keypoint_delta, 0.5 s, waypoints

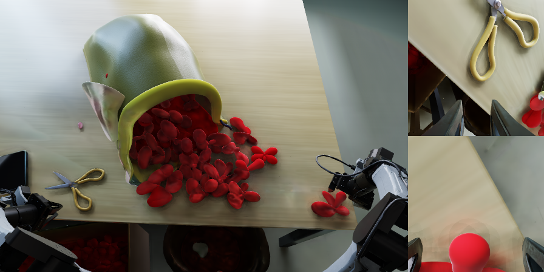R 500 897 252, -1 100 -1, 83 1 -55, 89. L -457 816 181, 27 90 34, 53 -43 73, 27. Camera 916, 1 88 48, 100 -1 0

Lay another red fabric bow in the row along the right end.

R492454507492500494509499505 L500500500500500500499500500
